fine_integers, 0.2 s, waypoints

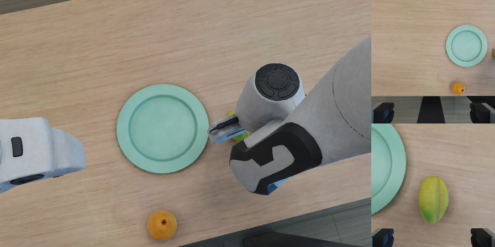R 389 -151 118, 0 0 -100, 16 -99 0, 78. L 326 249 417, -3 -1 -100, 0 -100 1, 78. Camera 221 38 913, 25 -6 -97, -23 -97 0
38934,-15088,11780,31273,2584,6,7759,32615,24913,41686,31313,16,-410,7757

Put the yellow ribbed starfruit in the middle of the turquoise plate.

40493,-14913,8827,31282,2547,2,7759,32614,24913,41685,31313,16,-411,7757
